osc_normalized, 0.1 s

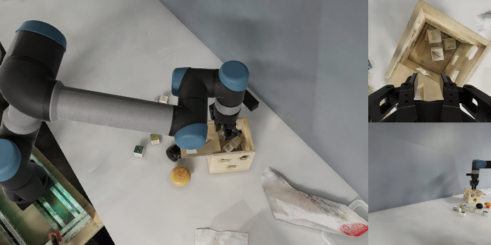R 539 -440 172, 0 1 -100, -22 -97 -1, 35. Camera 56 -717 1089, 39 36 -85, 68 -73 0

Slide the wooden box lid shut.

[-0.129, 0.122, -0.017, 0.001, 0.001, -0.139, 0.18]
